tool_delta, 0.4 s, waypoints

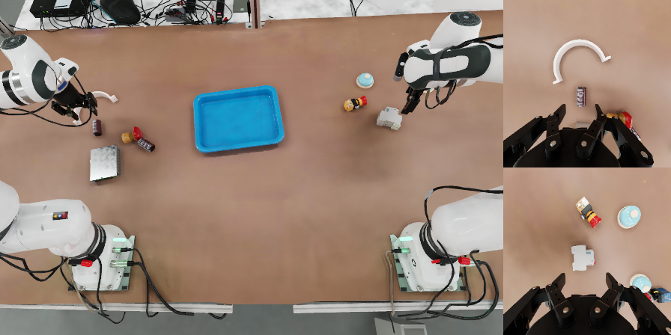R 495 919 616, 0 100 -1, 37 1 93, 88. L -669 924 611, -1 100 -1, 96 1 28, 67. Camera 1029, -5 92 38, 100 6 0

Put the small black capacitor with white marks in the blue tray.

R502496519500501493500 L502495519498501500499
